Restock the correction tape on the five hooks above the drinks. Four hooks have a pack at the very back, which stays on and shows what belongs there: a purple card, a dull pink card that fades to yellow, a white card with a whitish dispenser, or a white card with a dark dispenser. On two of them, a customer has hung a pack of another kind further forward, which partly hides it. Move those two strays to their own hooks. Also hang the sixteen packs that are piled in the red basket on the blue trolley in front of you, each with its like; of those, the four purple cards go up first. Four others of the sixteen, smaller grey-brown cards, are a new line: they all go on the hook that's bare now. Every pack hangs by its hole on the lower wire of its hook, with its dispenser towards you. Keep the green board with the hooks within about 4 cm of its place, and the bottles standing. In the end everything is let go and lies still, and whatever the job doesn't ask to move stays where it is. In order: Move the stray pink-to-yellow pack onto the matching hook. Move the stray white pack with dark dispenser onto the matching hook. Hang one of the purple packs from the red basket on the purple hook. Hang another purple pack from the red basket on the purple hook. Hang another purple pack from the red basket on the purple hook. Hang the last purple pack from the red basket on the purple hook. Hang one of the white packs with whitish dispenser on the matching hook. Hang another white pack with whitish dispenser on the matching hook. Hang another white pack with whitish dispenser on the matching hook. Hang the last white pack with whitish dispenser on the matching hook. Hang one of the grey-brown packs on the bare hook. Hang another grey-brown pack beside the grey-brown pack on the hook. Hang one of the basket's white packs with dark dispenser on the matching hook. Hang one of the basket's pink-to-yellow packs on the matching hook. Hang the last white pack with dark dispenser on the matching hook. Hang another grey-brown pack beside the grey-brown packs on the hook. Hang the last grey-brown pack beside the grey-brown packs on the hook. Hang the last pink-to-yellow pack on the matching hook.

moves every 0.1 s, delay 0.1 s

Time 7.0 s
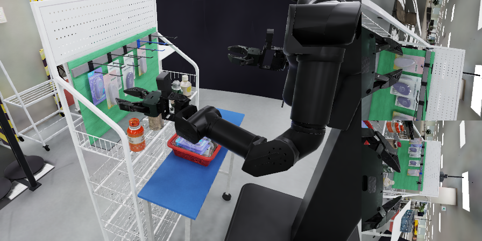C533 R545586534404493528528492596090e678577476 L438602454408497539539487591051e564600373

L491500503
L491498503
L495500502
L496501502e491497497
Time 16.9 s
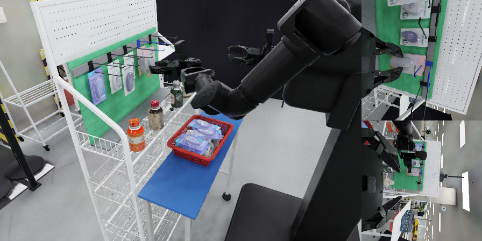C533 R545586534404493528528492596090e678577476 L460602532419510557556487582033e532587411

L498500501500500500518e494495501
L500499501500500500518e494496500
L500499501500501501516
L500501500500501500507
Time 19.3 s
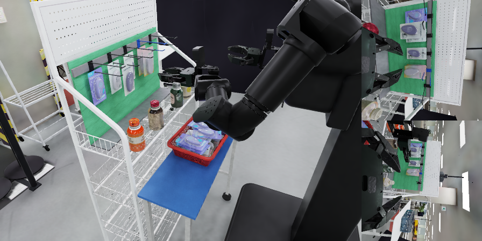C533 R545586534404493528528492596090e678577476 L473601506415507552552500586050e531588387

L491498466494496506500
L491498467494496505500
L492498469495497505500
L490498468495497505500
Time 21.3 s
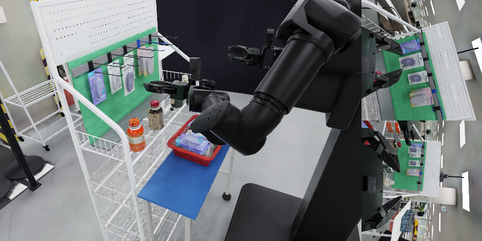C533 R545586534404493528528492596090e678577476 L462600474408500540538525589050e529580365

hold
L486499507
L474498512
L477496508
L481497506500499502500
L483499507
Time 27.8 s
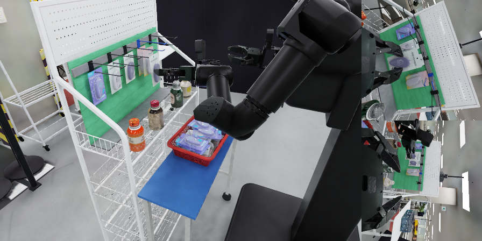C533 R545586534404493528528492596090e678577476 L470596499409510539541529587038e532589389

L493502503
L494501502
L497500501
hold
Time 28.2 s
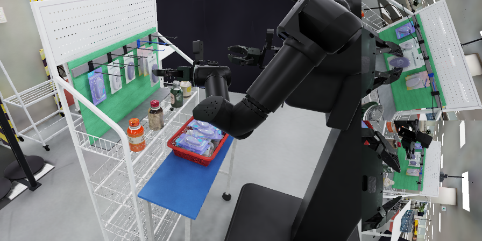C533 R545586534404493528528492596090e678577476 L468597500409510539540529587038e531589390

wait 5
L496502501
L492504503
L482503507
L475501510
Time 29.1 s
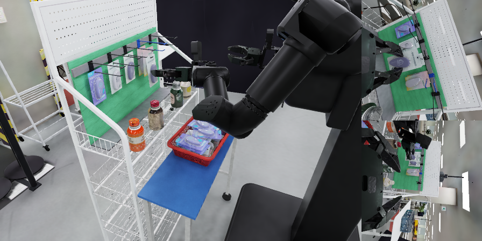C533 R545586534404493528528492596090e678577476 L466598501409510540541529587038e531589391

L473499509
L478500508
L482500507
L490500503
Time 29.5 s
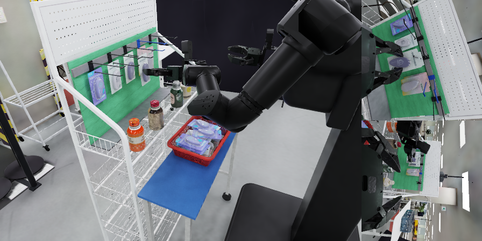C533 R545586534404493528528492596090e678577476 L456598506409510540541529587038e529587396

L491500502
L492500504
L491499503
L492499503
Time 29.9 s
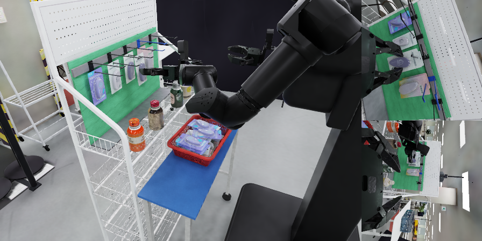C533 R545586534404493528528492596090e678577476 L453599507409510540541529587038e528587397

L492500503
L493500503
L493500502
L495499501
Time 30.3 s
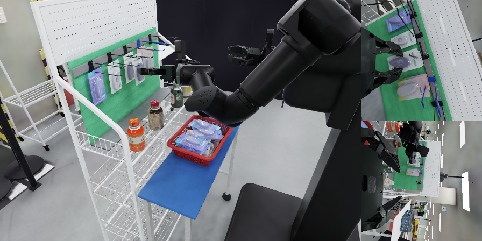C533 R545586534404493528528492596090e678577476 L450599508409510540541529587038e527586399

L497499500500499500517
L499500501500500500517
L500500500500500500515
L500500499500500500506
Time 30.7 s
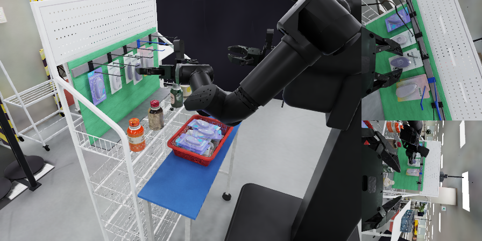C533 R545586534404493528528492596090e678577476 L449598509409510539540529587051e527586400

hold
hold
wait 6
L511501495
L522501491
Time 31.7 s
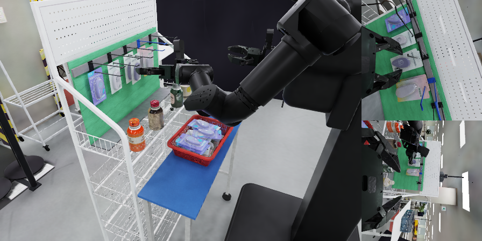C533 R545586534404493528528492596090e678577476 L449598508408509539540529587054e527586399

L532503489499501498500
L535503488499502498500
L535501487500502498500
L525502491
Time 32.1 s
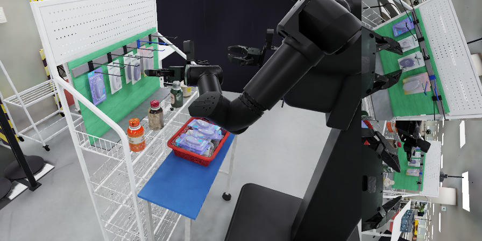C533 R545586534404493528528492596090e678577476 L461599503409511539541529587054e530588393

L525503492499504496500
L529506488497506493500
L533505485497507492500
L520500492499504496500
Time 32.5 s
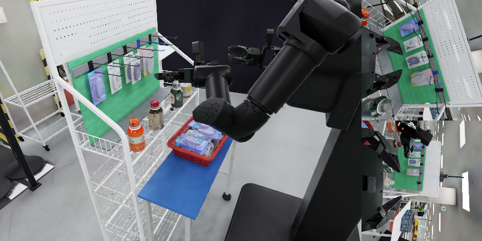C533 R545586534404493528528492596090e678577476 L472601498413519544548528583054e531589385

L520503492498506493500e505500484
L527509488496510487500
L518504490498507492500
L515503492498506492500
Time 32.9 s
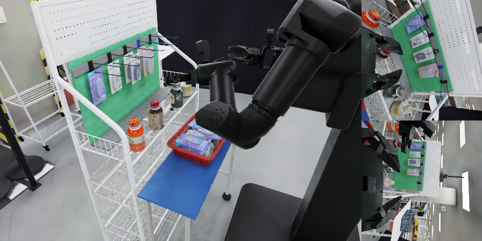C533 R545586534404493528528492596090e678577476 L481604494421532552560524576054e532588377

L524511490496509486500
L522511488496510485500
L519512490497510485500
L516515491497509484500
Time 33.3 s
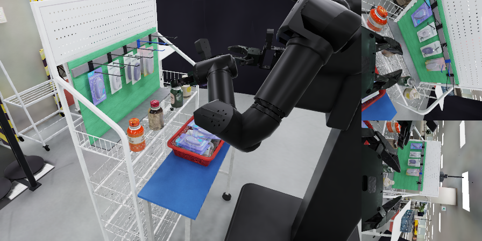C533 R545586534404493528528492596090e678577476 L491609490436549559573514567054e531585371

L513516491497508484500
L511516491497508484500
L511517491496508484500
L511517491496507484500e495494497
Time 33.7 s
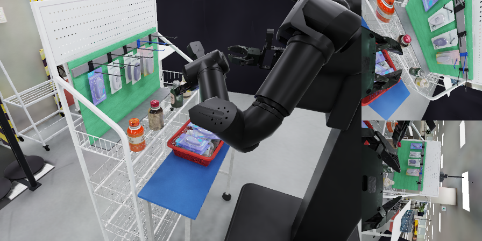C533 R545586534404493528528492596090e678577476 L499616487459565564583497556054e529580366

L511517491496507484500e495494499
L513520490494506484500
L515523488491505485500
L517524489486501490500
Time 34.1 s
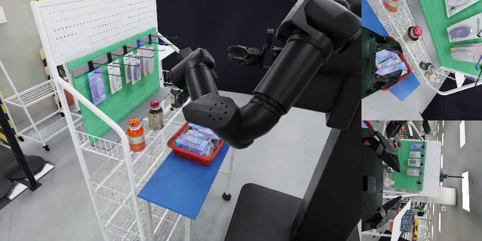C533 R545586534404493528528492596090e678577476 L505624483483577561586481548054e526578367

L517525489482497494500
L520523491482496497500
L517523490481496499500
L517521492483496499500
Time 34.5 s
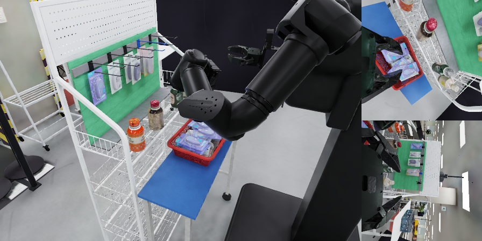C533 R545586534404493528528492596090e678577476 L511633478488590543582485555054e523579375

L513518493486496499500
L511515494488497499500
L506508498493499500500e487488508
L505506498495499500500e485484505
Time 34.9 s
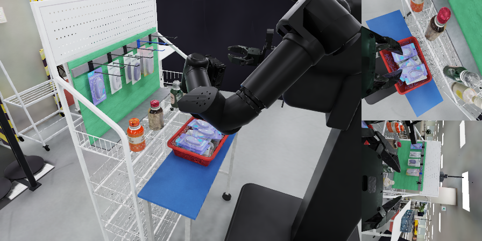C533 R545586534404493528528492596090e678577476 L517640475487597522579497561054e523581384

L502506495494498501500
L506507497494499500500
L506506498495499500500e491490509
L504505498495498500500e488486508
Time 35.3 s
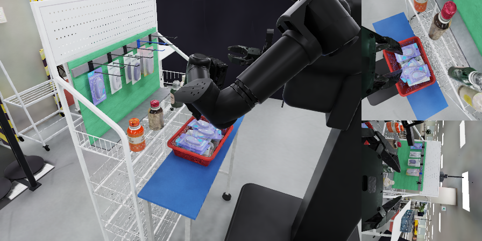C533 R545586534404493528528492596090e678577476 L520643474487598513578502563054e519577387

L503505497495499501500
L503506498495499500500
L503504499497499499500e492489507
Le491488503
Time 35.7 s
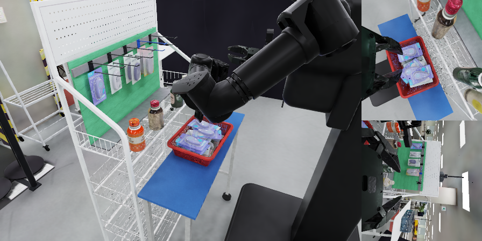C533 R545586534404493528528492596090e678577476 L522644473487599507577505564054e516574390

L497500499
hold
hold
hold
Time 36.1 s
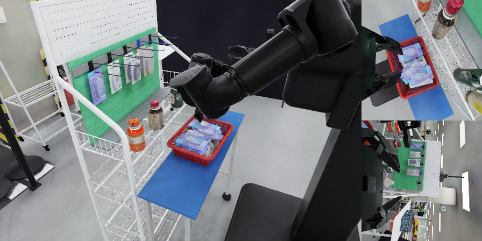C533 R545586534404493528528492596090e678577476 L522645473487599506577506564054e514571390

L489507495499496497500
L477515490498492494500
L468518486497490493500
L471521488497491493500e491486501
L474525489497492494500e492488505
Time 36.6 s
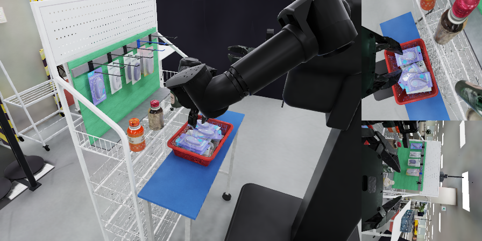C533 R545586534404493528528492596090e678577476 L514651469496600503570501571054e513570390

L479521489497494497500
L490521494499497498500
L497522499
L501521498
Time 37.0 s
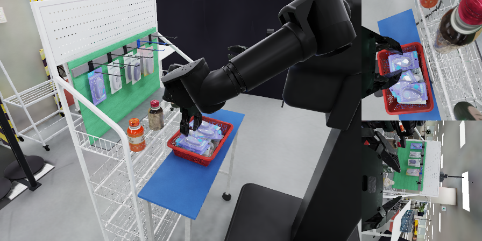C533 R545586534404493528528492596090e678577476 L507659467500600501565499576054e512568391

L502518498
L502510499499500500464
L502504499499500500464
L501501501500500500472
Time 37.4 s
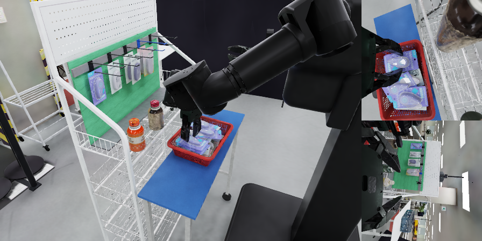C533 R545586534404493528528492596090e678577476 L507665466501600501565499576047e513570393

L500501500500500500486
L500501500500500500486
L500501500500500500486
L500488500501500501490
L500476500501500503490
L499458502504500508490
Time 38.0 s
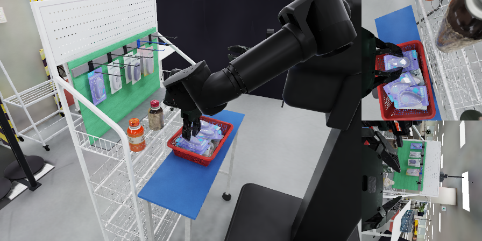C533 R545586534404493528528492596090e678577476 L508662466499600500565500576033e513569391

L499446504507500513490
L502464503506501509490
L505488503503502502490
hold
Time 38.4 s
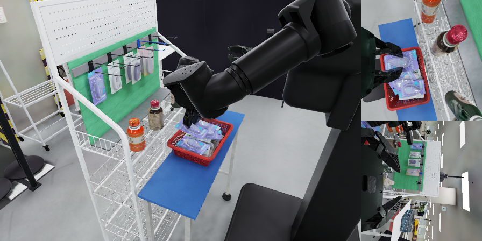C533 R545586534404493528528492596090e678577476 L507648467487599507565503576033e512566383

hold
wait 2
L491486495503499507490
L483474490507499514490
L482467489509499516490
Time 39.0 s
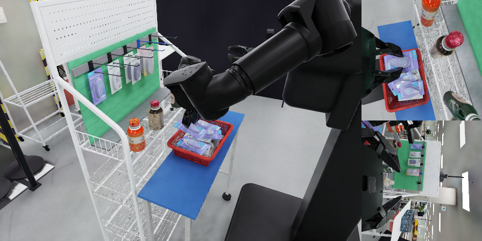C533 R545586534404493528528492596090e678577476 L506646465483598508564505577033e512566381

L484467489509500516490
L483467489509500516490
L484468489509499516490e506485469
L485468489509499516490e507485471
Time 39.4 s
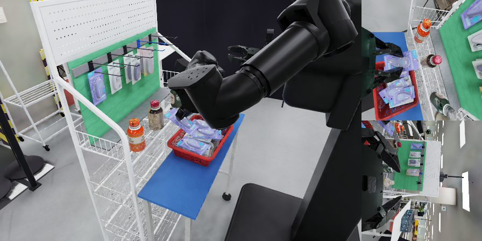C533 R545586534404493528528492596090e678577476 L497633460460590519561511578033e515562366

L485468489508500515490
L484468489508499515490
L483468489509499516490
L485469488509499515490
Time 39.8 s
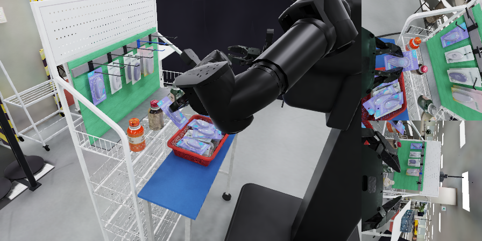C533 R545586534404493528528492596090e678577476 L488620455440575528556515581033e518557354

L484470487508499515490
L483470489508499516490
L482472489508499515490
L477476491508499515490
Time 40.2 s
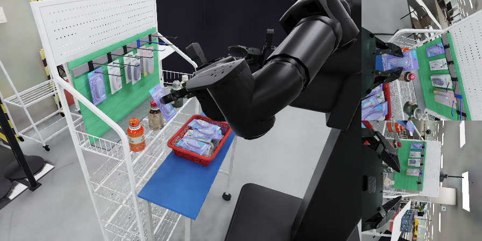C533 R545586534404493528528492596090e678577476 L479605450422551536550519584033e524552344

L471477493508499515490
L468485496507499513490
L466489499506499512490
L469493500505499510490
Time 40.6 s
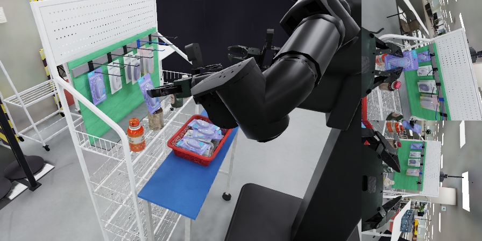C533 R545586534404493528528492596090e678577476 L467595448413529540546519587033e527551340

L483497500503499505490
L487500501502499504490e501510503
L485498503503499505490e501511505
L483498501502499504490
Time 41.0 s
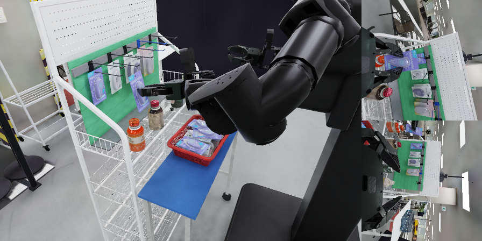C533 R545586534404493528528492596090e678577476 L460594448411520540544519588033e527553341

L486497502502499503490
L488497502502500503490
L490497502502500503490
L491498500
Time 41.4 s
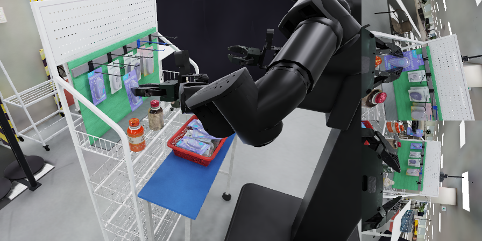C533 R545586534404493528528492596090e678577476 L454593449409514540542519589033e527556343

L493498502501500502490
L493498502501500503490
L493498502502500503490
L496499501
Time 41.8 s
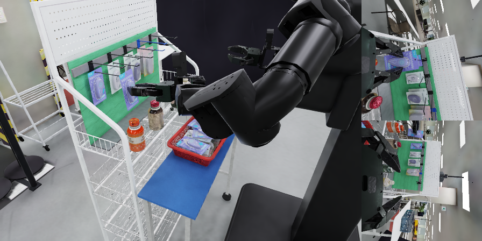C533 R545586534404493528528492596090e678577476 L451593449409511540541519589033e526557344

hold
hold
hold
L498501501
L496501502
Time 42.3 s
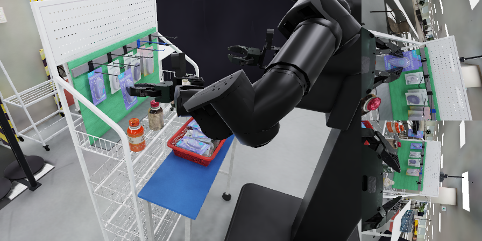C533 R545586534404493528528492596090e678577476 L450592449409509540541519589033e526557345

L495501502
L496500502
L495501502
L495501502
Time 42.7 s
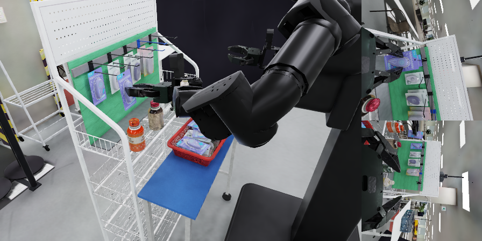C533 R545586534404493528528492596090e678577476 L449593450409509540541519589033e526558346

L494501502
L493501502
L495501502
L497499501
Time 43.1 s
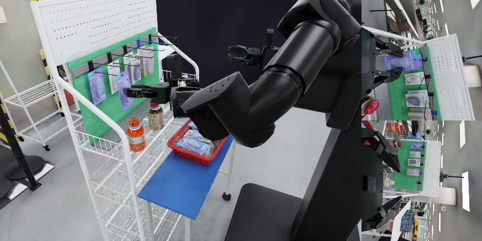C533 R545586534404493528528492596090e678577476 L447594451409509540541519589033e525559347

L499498501
hold
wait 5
L496502501
L492504503
